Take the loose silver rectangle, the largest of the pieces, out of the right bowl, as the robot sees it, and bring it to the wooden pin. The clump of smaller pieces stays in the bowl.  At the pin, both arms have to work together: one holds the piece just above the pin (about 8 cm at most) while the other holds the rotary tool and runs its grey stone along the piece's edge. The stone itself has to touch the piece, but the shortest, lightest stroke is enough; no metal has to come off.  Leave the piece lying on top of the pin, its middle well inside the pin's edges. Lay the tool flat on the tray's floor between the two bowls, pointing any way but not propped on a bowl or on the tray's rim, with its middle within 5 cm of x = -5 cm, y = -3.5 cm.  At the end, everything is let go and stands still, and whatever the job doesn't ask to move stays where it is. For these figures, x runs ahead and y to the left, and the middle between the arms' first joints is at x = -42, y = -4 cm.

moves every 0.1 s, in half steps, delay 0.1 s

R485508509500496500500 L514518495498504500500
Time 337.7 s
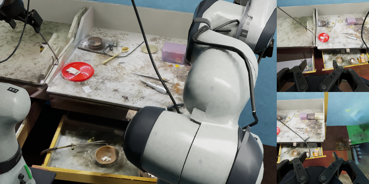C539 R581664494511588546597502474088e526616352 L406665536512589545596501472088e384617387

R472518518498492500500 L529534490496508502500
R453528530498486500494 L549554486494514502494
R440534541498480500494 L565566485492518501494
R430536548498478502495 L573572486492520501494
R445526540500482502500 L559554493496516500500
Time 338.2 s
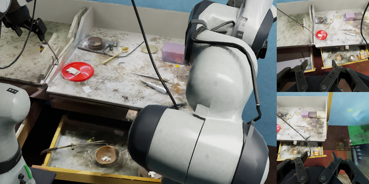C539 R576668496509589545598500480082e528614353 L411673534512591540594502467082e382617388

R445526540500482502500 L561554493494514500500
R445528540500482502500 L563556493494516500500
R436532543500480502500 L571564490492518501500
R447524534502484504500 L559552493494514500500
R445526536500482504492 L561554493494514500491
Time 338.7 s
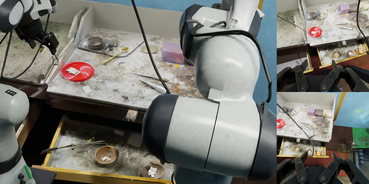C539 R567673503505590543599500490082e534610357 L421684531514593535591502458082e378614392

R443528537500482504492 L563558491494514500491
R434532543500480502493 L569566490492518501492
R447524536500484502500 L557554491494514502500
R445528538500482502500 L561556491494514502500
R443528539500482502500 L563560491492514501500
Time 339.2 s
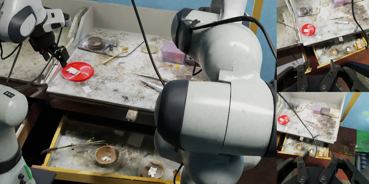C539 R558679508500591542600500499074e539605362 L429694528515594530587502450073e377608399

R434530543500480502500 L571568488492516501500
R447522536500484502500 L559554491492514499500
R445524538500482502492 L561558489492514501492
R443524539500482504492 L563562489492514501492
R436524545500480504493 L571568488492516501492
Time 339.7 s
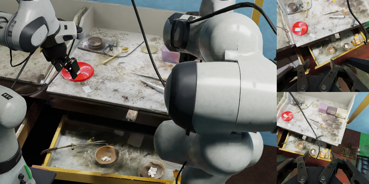C539 R550685513497591541600500509070e543600369 L438704526515596525582502443070e378601409

R447516540500484502500 L559556489494514502500
R446520544498482502500 L559562489492514501500
R444522548498482502500 L563564489492514501500
R438528551498480502500 L571568488492516503500
R448520544498484502500 L561552491492514501500
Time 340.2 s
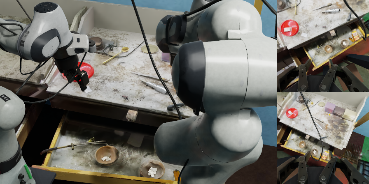C539 R541690518493592539598499519067e546595379 L447715523515597520576502435066e383594422

R448524546498482502494 L565556493492514503492
R448526550498482502494 L569560494492514503492
R443530556500478502494 L575568492492516503492
R454524546500484504500 L563556493494512502500
R456528551500482504500 L565562491494512502500
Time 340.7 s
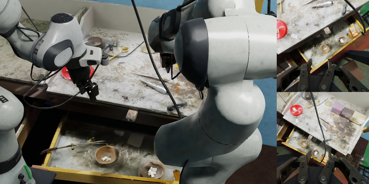C539 R533696525490593536595499530061e547591391 L456726520513598515570502429057e392589437

R457530555498482504500 L567566491494514502500
R455532563498478502500 L575572488494516503500
R464524553500484502500 L563556491494512502500
R463528557500484502500 L565562491494512502500
R465532559500482502500 L567564491494512502500
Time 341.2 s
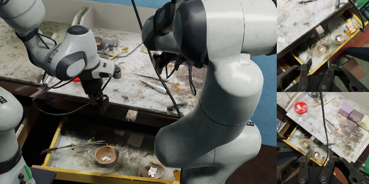C539 R526702532486593533592499540061e547588405 L466736517512599511563501423057e404589451

R463536565500478502500 L573572490496514504500
R471526556500484502500 L559558493498512504500
R473530560500484502495 L563562491498510504495
R475532564500482502495 L565566491496510502495
R474536572500478502495 L573572488496512502495
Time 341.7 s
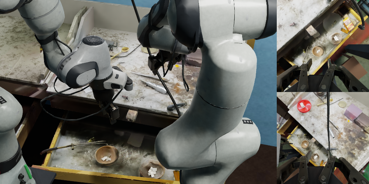C539 R522708539483594531587500549060e545588418 L474746515510599508557501418057e414591463

R479528560502484502500 L559558491498510502500
R481532563500484500500 L561564491498510502500
R482534567500482500500 L563568491500510502500
R480536573500480500500 L569574492500512502500
R485528559500484502500 L555560494500508502500
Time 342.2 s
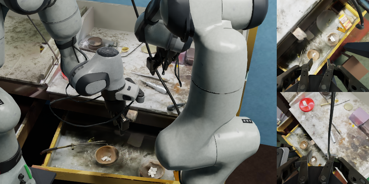C539 R519715550480594528580500559055e542591432 L485757512508600505550500414052e426598474

R485532559500484502500 L559564493500510502500
R485534559498482502500 L561566495500510502500
R485536563498480502500 L567572493500512502500
R488526551498486502500 L554558496500508500500
R492532553498486504500 L557564495502508500500
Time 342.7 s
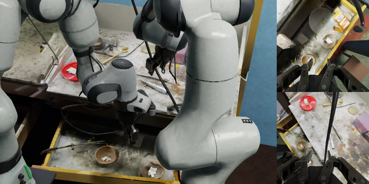C539 R517722559478594526574499568055e539596444 L494768509506600502544499410052e438606479

R494536552498486504500 L559568495502510500500
R494540554498484504500 L563574495502510502500
R500548554498484504500 L567582493502510502500
R502554554498484504500 L567590495502508502500
R502548546500486504500 L554582498502506502500
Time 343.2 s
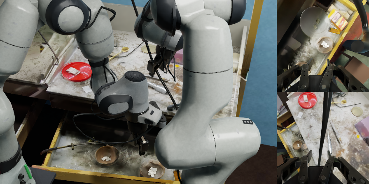C539 R518729567477595523568499574055e537602455 L504780506505600501538499407052e448616482

R505548543500488506500 L550582502
R505544539500490506500 L544576504
R505538535500492506500 L540568507
R502524526500494506500 L530550506
R498520522500496506500 L526542506
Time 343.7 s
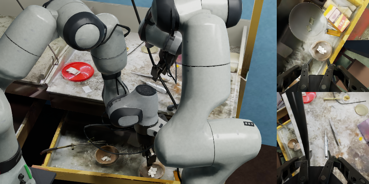C539 R521739573476595521563499578055e538608464 L511793505504600500535499406052e458628484

R496514520500496506500 L524536506
R497512518500496506500 L522530506
R497512516500496504500 L522528506
R497510514500496504500 L520526506
R495510514500496506500 L518524505
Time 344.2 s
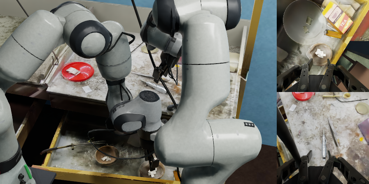C539 R522743576475595521562499579055e539611468 L513799505504600500535499406052e461634485

R497510514500496506500 L518524505
R497510514500496506500 L516522505
R497506512500496506500 L516518505
R493502509500496506500 L512514505
R491498507 L510508505
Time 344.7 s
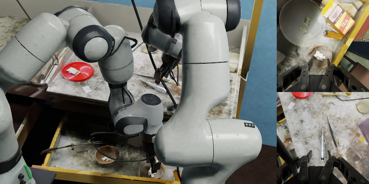C539 R523746577475595520560499580055e539613470 L515802505504600500535499406052e462638485

R490496505 L508506505
R490494503 L508504505
R490494503 L508502505
R492494503 L506502502
R496496504 L504502500
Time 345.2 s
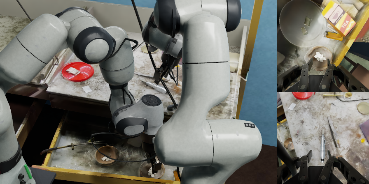C539 R522746577473594520560500580055e540614470 L516803505504600501536500407052e463638485

hold
hold
hold
hold
hold
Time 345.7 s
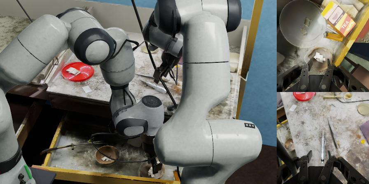C539 R522745578472594520559501580055e540614470 L516803505504600502536500407052e463639485

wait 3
R502504500 L500500500500494500500
R502508502 L500500500500486502500
R502514504500502498500 L502498502500470504495
R503520506 L502498502502458506495
R503524508500504498493 L502498502501450508492
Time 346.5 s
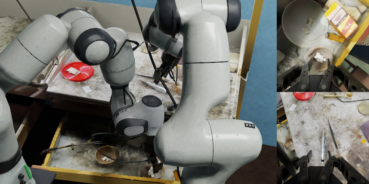C539 R522746578472594519559501580055e540615471 L516803506504600503543500410050e464639484

R505526510502504498493 L502500498499448512500
R505526512502504498491 L502500496499446512494
R507526515 L502500496497446512500
R505524514 L500500498497444512495
R505524514 L498502498495444512500
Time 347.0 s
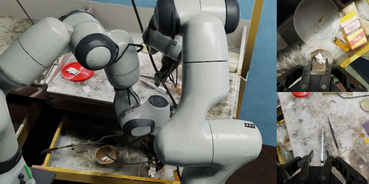C539 R522751578472594518560502580046e540617473 L518803507499600504570504428042e466639479

R505522512 L498502498495444512494
R503520510 L498504496495444512500
R503518508 L500504494493444509494
R503518508 L501504492493444509500
R503516508 L501504490491446509494
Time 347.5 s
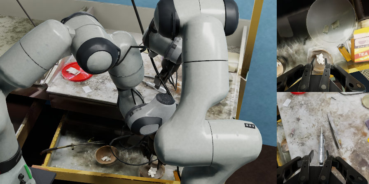C539 R523754579472594518560502580046e540620475 L518803508493600502589507456035e468640477

R503516508 L501504490491446509500
R503516508 L501506490489444509493
R503516506 L503506490489444509500
R503516506 L501514488489452507500
R503516506 L501518486490460505500
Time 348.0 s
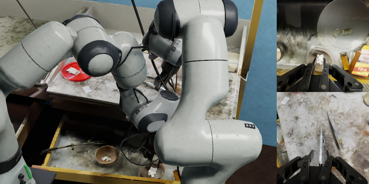C539 R523757579472594518560502580046e540621476 L518803509490599497599510487027e468642477

R503512506 L501518484492470503500
R503510508 L499520482492480503500
R503508508 L499518482492488503500
R503508506 L499518482492492501500
R503508506 L499514482492494501500
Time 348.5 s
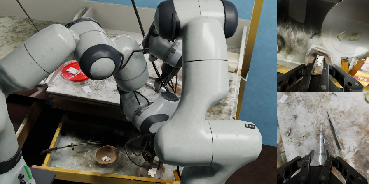C539 R523759579472594518560502580046e540623477 L518806508489599494599511501026e469645478

R503506506 L501510484492496501500
R503504506 L501504484492496501500
R503502506 L503502484492496501500
R503502506 L501500484492496501500
R502502504 L501500484492496501500
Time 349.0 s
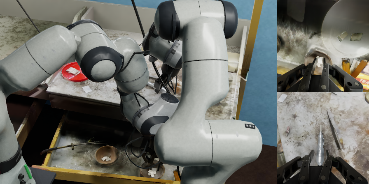C539 R523760580473594519561502580046e540623478 L518808508488599494599512501026e470646478

L501500484494496500500
L503500488
L501500490
L500500494
hold
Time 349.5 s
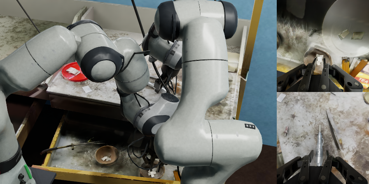C539 R523760580473594520561500579046e540623478 L518808507489599491599512504026e470646478

hold
hold
hold
hold
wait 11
R500498498500502500460
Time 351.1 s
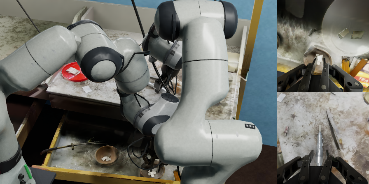C539 R523760580473594520561500579046e540623478 L518808506489599491599512503026e470646477

R500498498500502500460 L498502502
R500498498500500500460 L498504502
R500496498500500500472 L498508502
R500496500500500500476 L498512502
R500496500500500500476 L498514502
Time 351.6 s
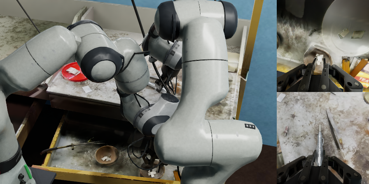C539 R523761580473594520561500579025e540623478 L518808506488599491599512503026e470647477

R500496500500500500476 L500512502
L504510504
L506506504
L508504505
L508504505
L508504505
L508504505
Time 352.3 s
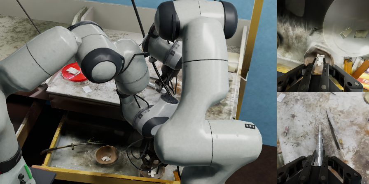C539 R523761580473594520561500579025e540623478 L517809506488599491599512503026e470647478

L506504504
L506504502
L504504502
L504504500
L502504500
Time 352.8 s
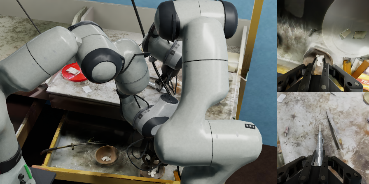C539 R523760580473594520561500579025e540623478 L518809507489599491599512503026e470648478

L502504500498502500480
L502502498498502500480
L500502498498500500480
L496506496498500502493
L495504494500500502492
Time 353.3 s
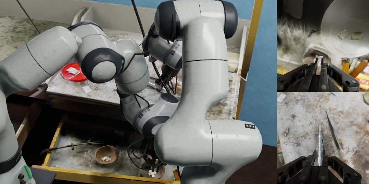C539 R523760580473594520561500579025e540623478 L519809507489599491599511503014e470648478

L495504494500500502493
L495504494
L495504494
L495504494
L495504494
L495504494
L495504494
R500496500 L494498496500500502486
R500490500 L494492496
R500476500 L494480496
R500464498 L496468496
R500454496 L496456496
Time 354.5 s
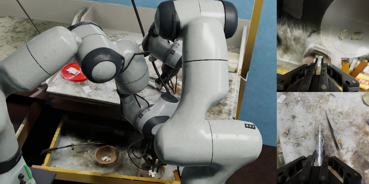C539 R523759581473594521561500579025e540622477 L519809507489599491599511503014e470647478

R500450494 L496442498
R503464490 L494444496
R507478491 L491448493
R509494491 L483458491
R509502493 L477464488498500506490
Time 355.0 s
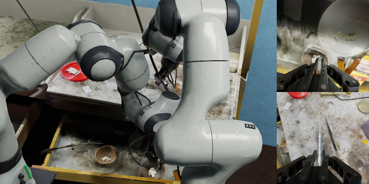C539 R522751581472594521561500579025e541619474 L521806508491599492600509503014e469646478

R507504493 L477468490498500506490
R506504495 L482474495
R504502496 L488482499
L496492502
hold
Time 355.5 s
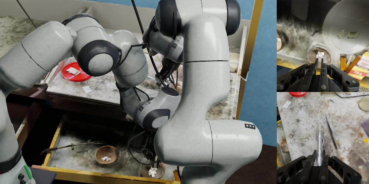C539 R523752580473594520561501579025e541618474 L518801507489599490599512503014e468641477

L502506500
L504508500
L504508502
L504508504
L503508506
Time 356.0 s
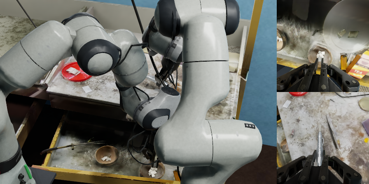C539 R523752580473594520561501579025e540618474 L518801506488599490599512502014e468641477

L504508504
L504508504
L504508502
L504508502
L506508502
L506506504
L506504504
L504502502
hold
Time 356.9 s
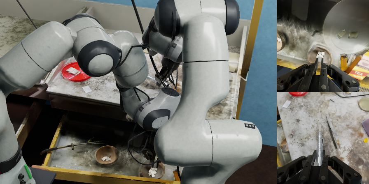C539 R523752580473594520561500579025e540618474 L518802507488599490599512502014e468642477

hold
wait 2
L496490502502506500490
L492480503502514500490
L484466505502528500490
L473450506502540498490
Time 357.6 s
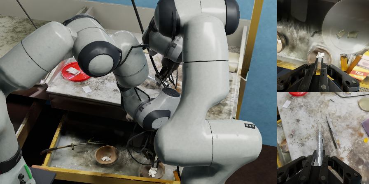C539 R523752580473594520561500579025e540618474 L518802507487599492599513499014e468641477

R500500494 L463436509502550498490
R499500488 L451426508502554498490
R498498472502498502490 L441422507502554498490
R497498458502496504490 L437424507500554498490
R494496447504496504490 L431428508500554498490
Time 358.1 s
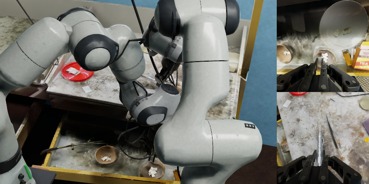C539 R523752578473594519561501579025e540618474 L514796511486599498595513471014e466636477

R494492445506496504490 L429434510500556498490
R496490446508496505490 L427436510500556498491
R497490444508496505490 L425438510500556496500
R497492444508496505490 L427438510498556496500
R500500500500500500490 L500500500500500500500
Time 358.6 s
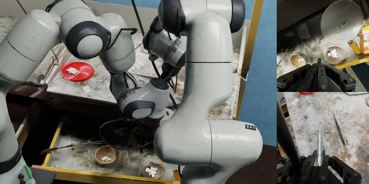C539 R522752569470594519559503581025e542614470 L504788515486599505580514442000e461627476

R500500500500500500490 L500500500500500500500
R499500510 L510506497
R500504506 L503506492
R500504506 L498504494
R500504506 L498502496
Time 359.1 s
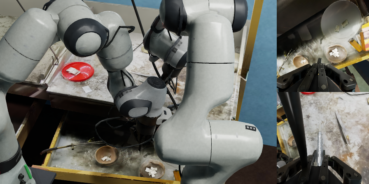C539 R522752567469593518558503581025e543612469 L504788516487599506578514439000e460625477

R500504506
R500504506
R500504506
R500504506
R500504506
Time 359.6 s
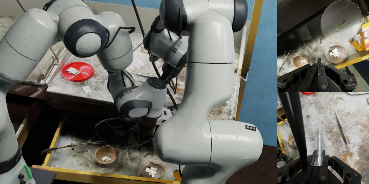C539 R522752567469593518558503581025e543613469 L504788516486599506578514439000e460626476

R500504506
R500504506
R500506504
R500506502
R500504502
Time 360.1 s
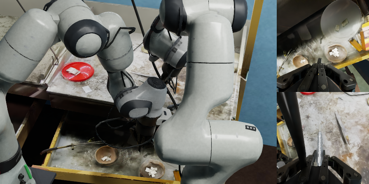C539 R522752568469593519558503581025e543613469 L503788516486599506578514439000e460626476

hold
hold
hold
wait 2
L502500498498508500500
L504502496498514502500
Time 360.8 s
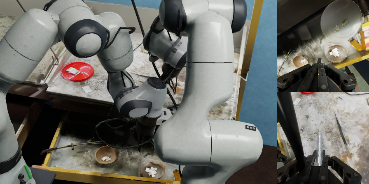C539 R522752568470593519558503581025e543613470 L503788515486599506578514439000e460626476

L509508493494526502514
L513512491492536503500
L517516487492544503507
L517520489492548503495
L517522491492550505500
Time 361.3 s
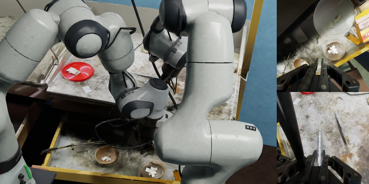C539 R522752568470593519558503581025e543613470 L505789514486599504565513425011e461626476

L515522493492550505500
L516520495492550505505
L516520495492550505505
L516518495494552505508
L518518495493552507500
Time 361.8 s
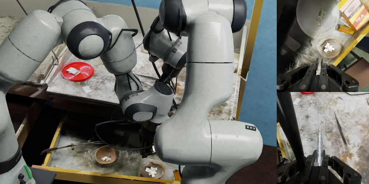C539 R522752568470593519558503581025e543613470 L507792511483598503539510408012e462629478

L518518495495552508506
L519520493495550508500
L518520495495550508505
L518520495495550508500
L518520495497552508505
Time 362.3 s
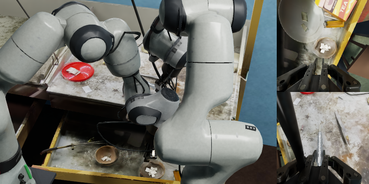C539 R522752568470593519558503581025e543613470 L509795509479598505508507401019e463633479

L518520495497552508500
L518524495499552508506
L516528495499550510500
L514522499502536506500
L510522501502524504500
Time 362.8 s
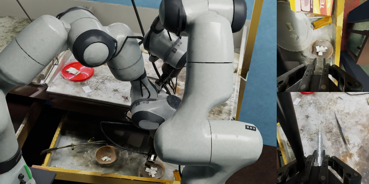C539 R522752568470593519558503581025e543613470 L511798508475596509477504403026e465636479

L508522505502516502500
L503520508502512500500
L501522510504510500500
L501522510504508500500
L503520510504508498500
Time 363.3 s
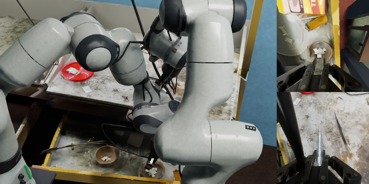C539 R522752568470593519558503581025e543613470 L511802507474596510470502405027e467640479

L505514510504506498500
L507508511504506498500
L507504511504506496500
L507502511504506496500
L507502511504506498500
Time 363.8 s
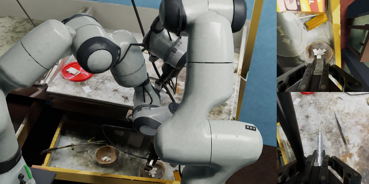C539 R522752568470593519558503581025e543613470 L511804507474596511469502405027e467641479

L507502507
L506502504
L504504502
L502504500
hold
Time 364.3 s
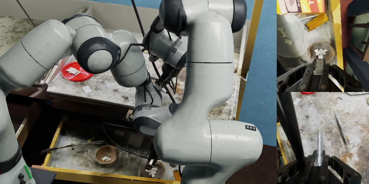C539 R522752568470593519558503581025e543613470 L512803509474596513466504406027e467641479

hold
hold
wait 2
L500498496
L500498496
hold
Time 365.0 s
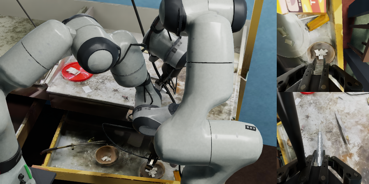C539 R522752568470593519558503581025e543613470 L512804509475596513467504406027e467642480

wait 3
L498500500
L496500500502500500500
L496504500506502498500
L494506500508502499500
L492508497512504499500
L490508499512504501500
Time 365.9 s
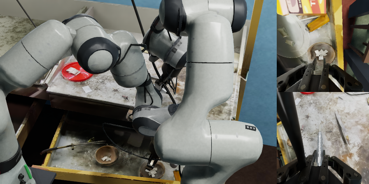C539 R522752568470593519558503581025e543613470 L512804509476596515467506406027e468642479

L488510499516506501500
L488512501520506500500
L488510501516506499500
L488512503512504501500
L490512505508502501500
